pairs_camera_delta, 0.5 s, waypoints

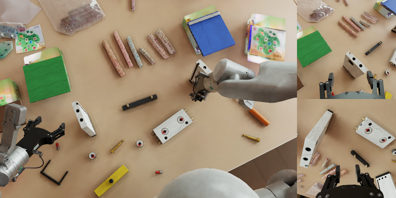R 156 -31 966, -20 11 97, -35 92 -17, 32. L -289 74 854, 28 -48 83, 96 23 -18, 71. Camera 1126, 0 -28 -96

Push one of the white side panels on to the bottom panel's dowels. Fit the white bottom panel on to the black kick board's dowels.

R: position x=+39 y=-74 z=+11 rotation rx=+4.0 ry=-6.9 rz=+28.2 grip=+1 | L: position x=+134 y=-25 z=+19 rotation rx=-8.1 ry=+2.2 rz=+14.3
